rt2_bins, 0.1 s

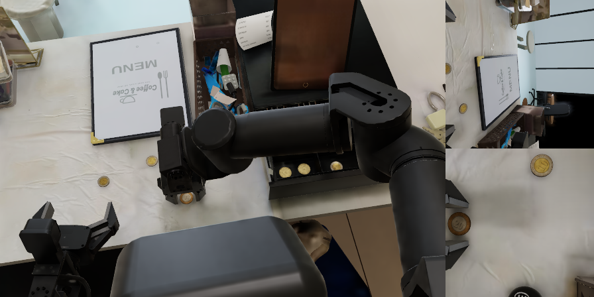R 387 38 16, 1 0 -100, 0 -100 0, 40. L 354 224 136, 95 -15 -27, -15 -99 0, 107. Camera 7 -9 891, 48 -5 -88, -14 -99 -2

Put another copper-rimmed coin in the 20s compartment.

0 128 128 127 128 128 128 158 128 128 128 128 128 128 0
